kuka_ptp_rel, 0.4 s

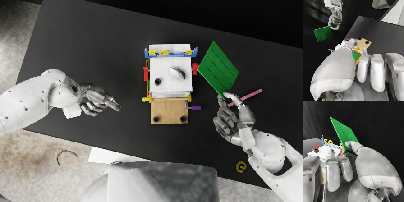R joints 82 -74 -15 116 66 -10 -4, 434 -134 264, 72 63 28, 14 -53 84, 2, tips -38 -89 191, -38 -96 190, -24 -78 96, -5 -82 91, 16 -87 80. L joints 61 -64 1 91 -7 24 -30, 319 186 151, -33 -93 -18, 13 14 -98, 26, tips -45 77 196, -44 111 196, -25 77 99, -5 79 94, 14 83 85. Camera 245 48 1012, 15 4 -99, 24 -97 0

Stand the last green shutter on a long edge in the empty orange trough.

R: PTP_REL {A1 -2.71, A2 2.80, A3 2.77, A4 -4.87, A5 8.31, A6 -4.90, A7 -2.99}
R: GRIP(0.0)
L: GRIP(28.0)
